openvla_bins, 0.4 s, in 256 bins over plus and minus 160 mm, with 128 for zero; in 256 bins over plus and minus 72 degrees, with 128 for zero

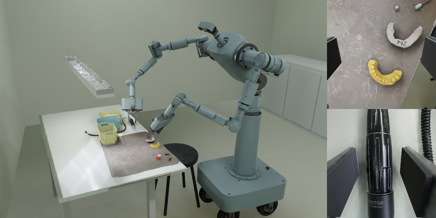R -235 96 2202, 0 100 -9, -97 -2 -24, 43. L -65 155 1842, -46 65 61, 60 -27 75, 87. Camera 866, 0 -94 -34

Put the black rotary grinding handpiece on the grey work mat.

128 129 128 128 128 128 40 180 130 57 124 128 122 254
